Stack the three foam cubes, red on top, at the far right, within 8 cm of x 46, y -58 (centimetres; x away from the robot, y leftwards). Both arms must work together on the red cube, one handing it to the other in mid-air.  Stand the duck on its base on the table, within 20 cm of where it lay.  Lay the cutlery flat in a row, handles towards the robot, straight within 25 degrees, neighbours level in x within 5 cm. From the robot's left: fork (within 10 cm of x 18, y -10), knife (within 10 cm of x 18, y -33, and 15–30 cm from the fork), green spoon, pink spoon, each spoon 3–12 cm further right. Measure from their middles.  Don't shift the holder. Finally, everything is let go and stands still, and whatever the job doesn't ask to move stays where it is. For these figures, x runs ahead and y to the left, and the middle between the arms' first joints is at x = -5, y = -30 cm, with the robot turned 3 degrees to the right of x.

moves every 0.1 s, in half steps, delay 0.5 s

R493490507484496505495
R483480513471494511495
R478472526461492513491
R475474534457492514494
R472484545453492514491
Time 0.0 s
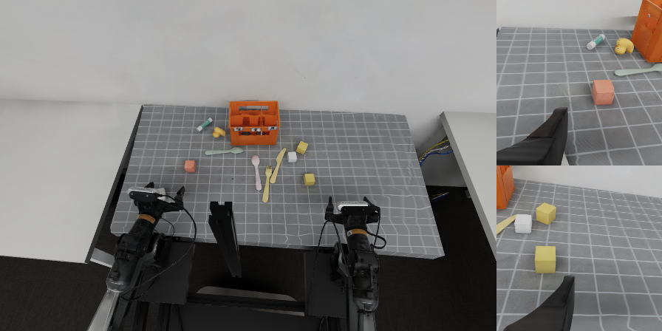C560 R583702333511537592599489492100 L437701345522536591598494479100

R468492553453494514494
R467506561451496510491
R468516567450496506494
R468528567454498502491
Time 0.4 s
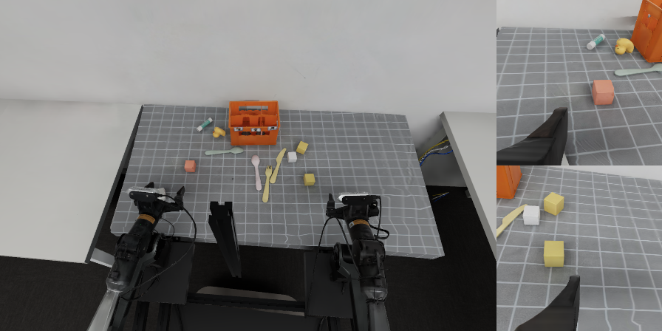C560 R580698336506555584600493498090 L437701345522536591598494479100

R464536567456498500493
R472534551466498499500
R474540546468498499494
R470550545468498497494
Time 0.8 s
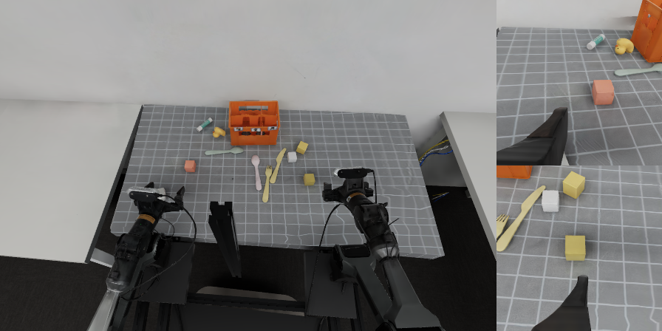C560 R574697345498575566600501503078 L437701345522536591598494479100

R466554547468498497500
R471558537474500496500
R478554526480500496500
R485550517484500495500
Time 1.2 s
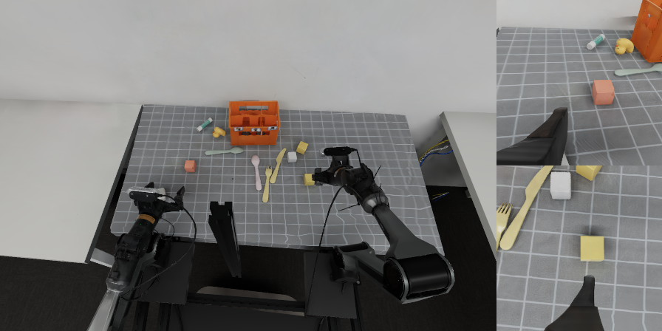C560 R569703355497588547600501504069 L437701345522536591598494479100

R487540517488500495500
R491530515492500497500
R495526510
R497522508
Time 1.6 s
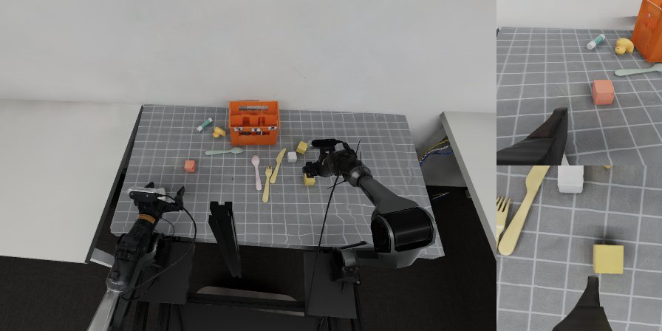C560 R564712362498594533600501505066 L437701345522536591598494479100

R499522506
R500522502
R500524500
R502526496
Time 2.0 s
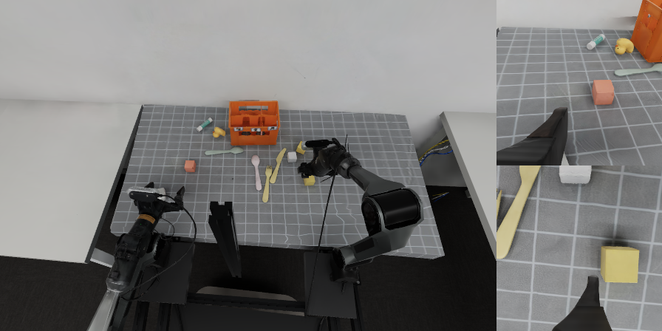C560 R563717363499596527600500505066 L437701345522536591598494479100

R502522496
R502518496
R502512496
R502510496
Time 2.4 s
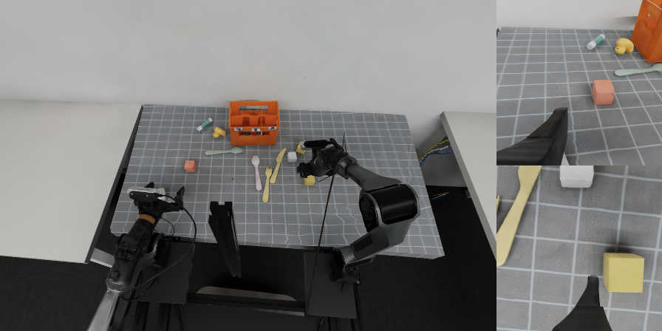C560 R562720364499596528600500505066 L437701345522536591598494479100

R502510496
R502510496
R502510496
R502508496
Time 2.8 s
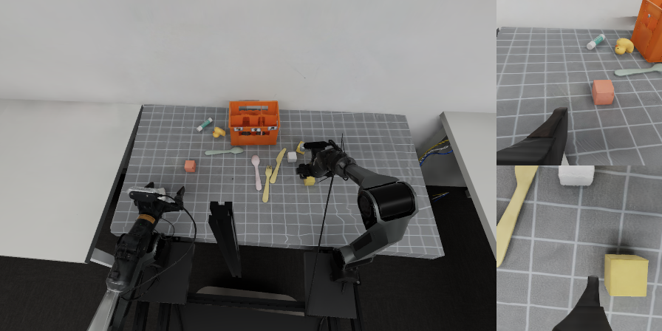C560 R562721365499596528600500505066 L437701345522536591598494479100

R502508496
R502508496
R500506496
R500506496
R500506496
R502506496
R502506496
R502504496
R500504498
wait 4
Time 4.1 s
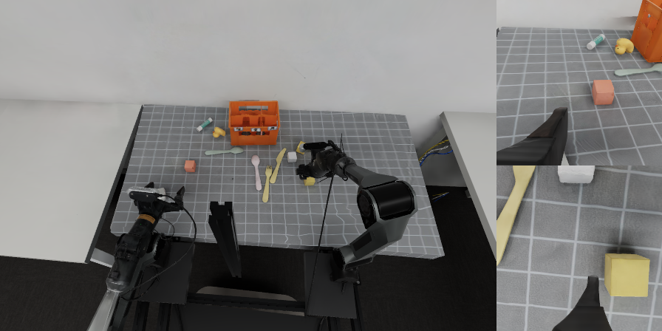C560 R562722364499596527600499505066 L437701345522536591598494479100

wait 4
R500518500
R500530502
R500536502
R500528502
R500522502
R500518502
R500518502
R500516502
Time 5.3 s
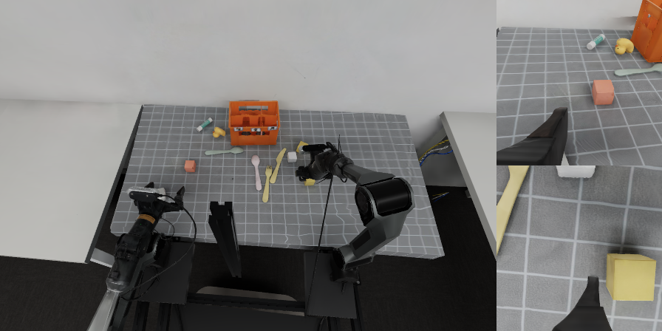C560 R562727364500596526600499505066 L437701345522536591598494479100

R500512502
R500512502502498500500
R498514502
R500510500
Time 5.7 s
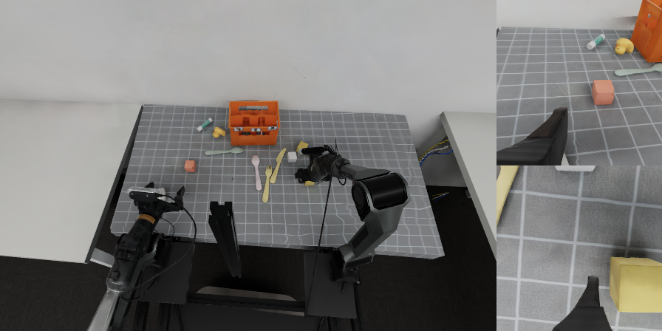C560 R562730364500596527600499505066 L437701345522536591598494479100

R500504500500500500460
R500502500500500500460
R500500500500500500460
R500500500500500500469
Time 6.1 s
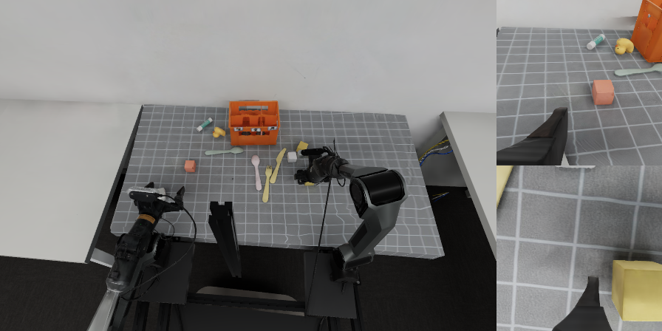C560 R562733364499596527600499506066 L437701345522536591598494479100

R500500500500500500473
R500500500500500500473
R500500500500500500474
hold
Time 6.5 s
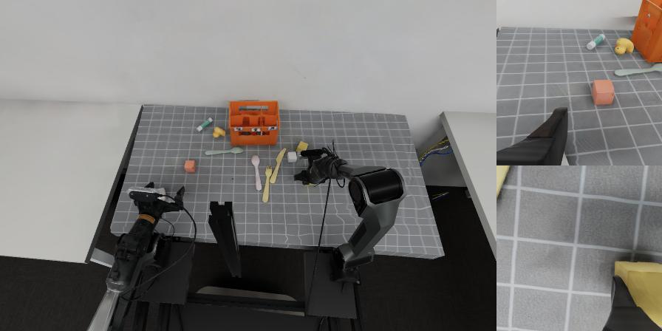C560 R562733364499596527600499506028 L437701345522536591598494479100

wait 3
R500472500
R500446500
R506432526500504500490
R509428553502506502490
R516446575502508502490
R523462580502508502490
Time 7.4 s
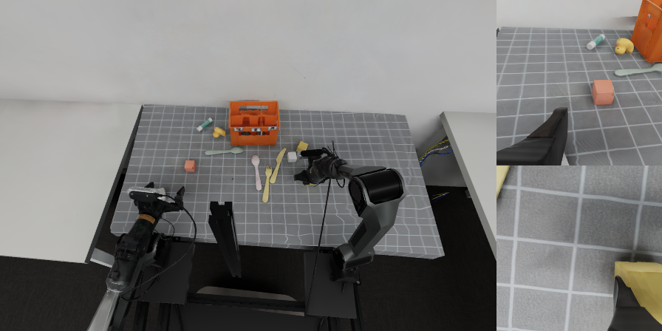C560 R562733364500596527600499506028 L437701345522536591598494479100

R527478580498508500490
R521488558498508500490
R521488560498506500490
R522488568
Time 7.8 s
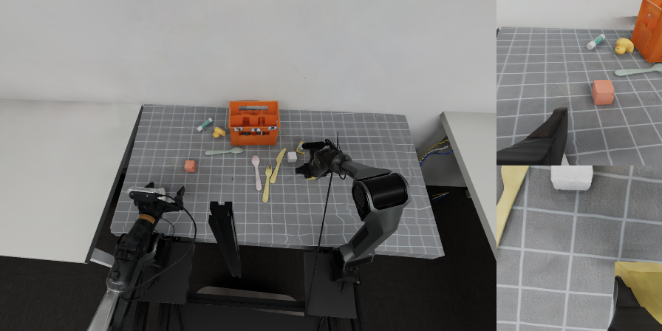C560 R564723371501596528600498504028 L437701345522536591598494479100

R525486580498506502490
R517488559
R515490559
R514492567
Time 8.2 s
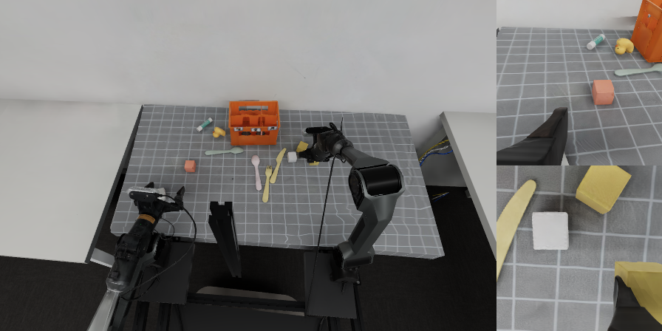C560 R567722382502596528600497501028 L437701345522536591598494479100

R517492581
R513492557
R513498557500498502490
R514502565
